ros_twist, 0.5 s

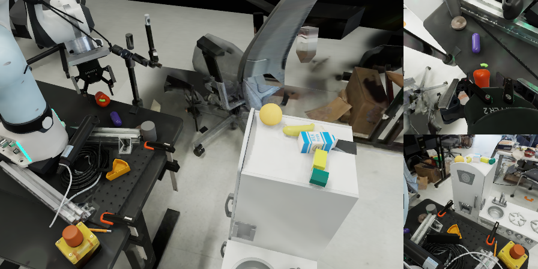R 20 278 26, 34 -24 -91, -67 -74 -5, 79. Camera 665 -429 744, -24 66 -72, 94 34 0

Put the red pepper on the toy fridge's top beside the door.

twist: {linear: {x: 0.000, y: 0.001, z: -0.001}, angular: {x: 0.01, y: 0.01, z: 0.00}}
gripper: {position: 0.039}
